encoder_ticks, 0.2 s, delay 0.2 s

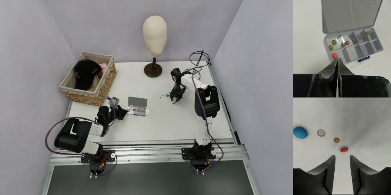R joints 14 117 90 -59 5 46, 365 -201 35, 8 -6 -100, -52 -85 1, 26. L joints -16 83 9 54 23 -15, 284 145 39, 73 -61 -32, -50 -78 37, 0. Camera -170 16 945, 53 -1 -85, -3 -100 0
2203,3384,3068,1377,2101,2567,26,1867,2991,2154,2657,2312,1873,0

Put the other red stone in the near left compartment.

2203,3385,3042,1412,2096,2559,26,1869,2997,2151,2626,2309,1873,0
